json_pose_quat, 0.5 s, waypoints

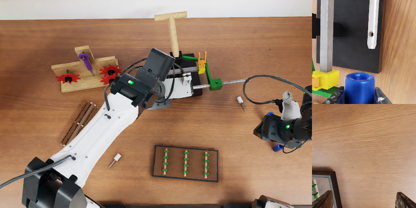R 228 -265 134, 19 26 -95, -21 -93 -30, 50. L 355 30 181, 44 -27 -86, -90 -15 -42, 22. Camera 25 41 881, 37 2 -93, 0 -100 -2
{"right": {"position": [0.228, -0.265, 0.134], "rotation": [0.144, -0.979, 0.120, -0.078], "gripper": 0.050}, "left": {"position": [0.355, 0.030, 0.181], "rotation": [0.054, -0.712, 0.649, -0.264], "gripper": 0.022}}

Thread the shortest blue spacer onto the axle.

{"right": {"position": [0.209, -0.323, 0.119], "rotation": [0.027, -0.977, 0.201, -0.072], "gripper": 0.051}, "left": {"position": [0.356, 0.027, 0.143], "rotation": [0.066, -0.706, 0.659, -0.251], "gripper": 0.011}}
